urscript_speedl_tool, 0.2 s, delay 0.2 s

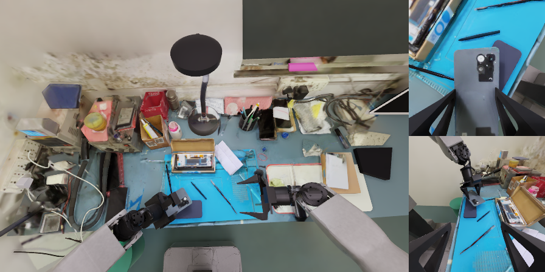R 112 593 35, -95 31 -2, -2 0 100, 89. L -157 719 14, 37 89 27, 53 4 -85, 68. Base. Head 0 63. Camera 774, -2 91 41, 100 3 0

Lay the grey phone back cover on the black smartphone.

speedl(in_tool([0.000, 0.000, 0.000, 0.00, 0.00, 0.00]), a=5) # right
rq_move(0) # right
speedl(in_tool([0.034, 0.049, 0.015, -0.32, -0.07, 0.62]), a=5) # left
rq_move(176) # left
set_base([0.000, 0.000, 0.00])
set_head([0.00, 0.00])
